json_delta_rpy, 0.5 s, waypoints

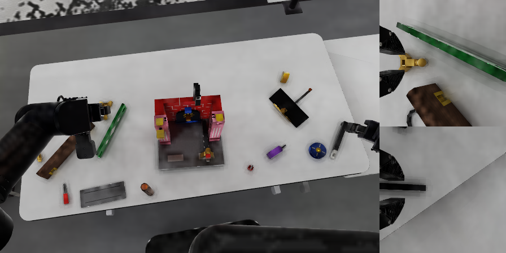R 334 -534 99, 37 -22 -90, -58 -82 -4, 27. L 585 291 64, 48 -6 -88, 12 99 0, 24. Camera 141 58 925, 35 -7 -93, -19 -98 0

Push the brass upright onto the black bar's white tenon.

{"right": {"position": {"x": 14.2, "y": -4.8, "z": -15.4}, "rotation": {"roll": 7.1, "pitch": 13.6, "yaw": 0.6}, "grip": 0.32}, "left": {"position": {"x": -0.1, "y": 0.1, "z": -0.1}}}
